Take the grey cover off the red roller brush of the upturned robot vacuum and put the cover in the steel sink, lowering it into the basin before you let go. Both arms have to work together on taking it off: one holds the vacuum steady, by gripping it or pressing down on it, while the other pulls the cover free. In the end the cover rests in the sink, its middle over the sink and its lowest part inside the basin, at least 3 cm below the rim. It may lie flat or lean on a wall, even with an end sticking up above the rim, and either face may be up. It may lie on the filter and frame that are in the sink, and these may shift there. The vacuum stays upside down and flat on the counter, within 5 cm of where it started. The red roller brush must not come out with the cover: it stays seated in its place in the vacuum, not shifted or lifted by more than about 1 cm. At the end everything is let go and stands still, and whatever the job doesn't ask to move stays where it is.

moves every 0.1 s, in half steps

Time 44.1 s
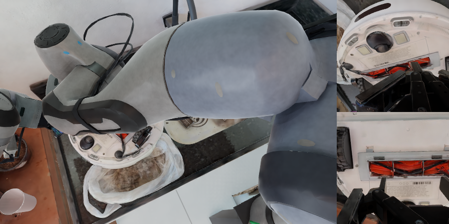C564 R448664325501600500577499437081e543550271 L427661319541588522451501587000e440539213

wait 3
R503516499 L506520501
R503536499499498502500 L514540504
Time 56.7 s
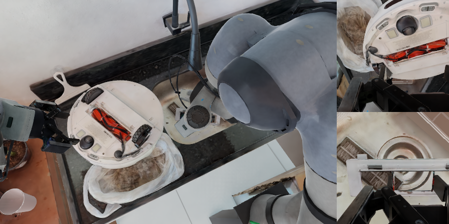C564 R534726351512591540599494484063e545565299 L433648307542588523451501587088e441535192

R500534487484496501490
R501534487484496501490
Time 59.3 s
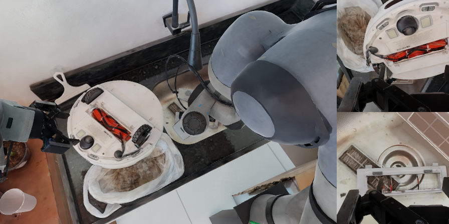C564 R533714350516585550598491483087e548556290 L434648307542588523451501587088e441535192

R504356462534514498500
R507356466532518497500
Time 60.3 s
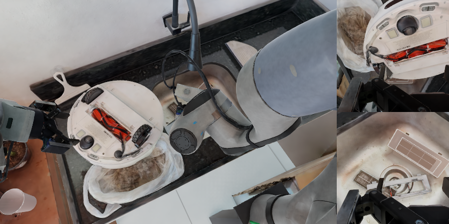C564 R532689345525574563595494469087e562541270 L434648307542588523451500587088e441535192

R505482494
R501484494
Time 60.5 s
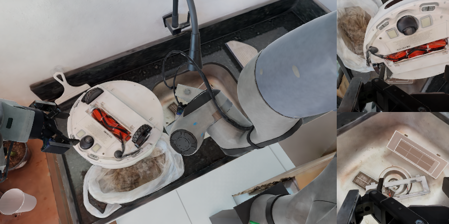C564 R532688345526573564595493469087e563540270 L434648307542588523451500587088e441535192

R498488495
R497492497
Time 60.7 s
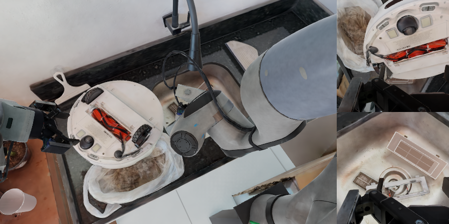C564 R532686344525572564595494470087e564540269 L434648307542588523451501587088e441535192

hold
hold
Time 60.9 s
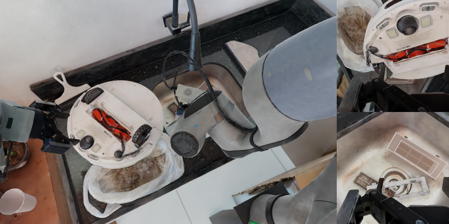C564 R532686344525572564595494470087e565539268 L434648307542588523451501587088e441535192

R499504502
R499504502
R499504502
R499504502
R499504502
R499504502
R499504502
R499504502
R499504502
R499504502
R499504502
R499504502
R499504502
R499504502
R499504502
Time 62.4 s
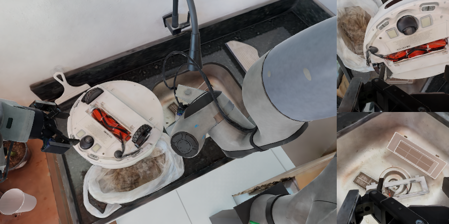C564 R532686344525572564595494470087e565539268 L434648307542588523451501587088e441535192

hold
R498500504
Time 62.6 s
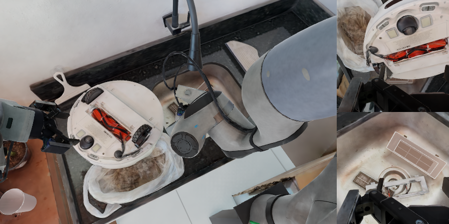C564 R533686344525572564595494470087e564539269 L434648307542588523451501587088e441535192

R497500503
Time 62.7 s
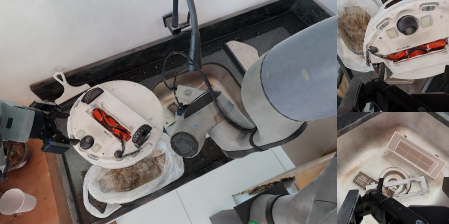C564 R533686344525572564595494470087e564540269 L434648307542588523451501587088e441535192

done
